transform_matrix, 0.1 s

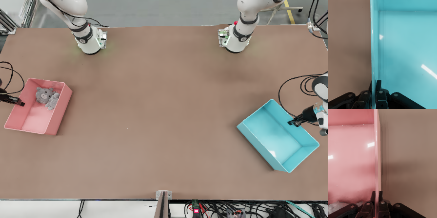R 482 -855 75, 1 9 -100, -15 -98 -9, 4. L 603 717 79, 4 -5 -100, 58 -82 6, 3. Camera 826 24 936, -34 -2 -94, 0 100 -2
right matrix: 0.989 -0.147 0.012 0.482 -0.147 -0.985 0.094 -0.855 -0.002 -0.095 -0.996 0.075; gripper: 0.004
left matrix: 0.817 0.575 0.038 0.603 0.576 -0.815 -0.053 0.717 0.000 0.065 -0.998 0.079; gripper: 0.003

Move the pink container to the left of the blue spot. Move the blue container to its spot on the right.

right matrix: 0.989 -0.147 0.006 0.482 -0.146 -0.985 0.093 -0.855 -0.007 -0.093 -0.996 0.079; gripper: 0.000
left matrix: 0.816 0.577 0.034 0.604 0.578 -0.814 -0.053 0.717 -0.003 0.063 -0.998 0.093; gripper: 0.000
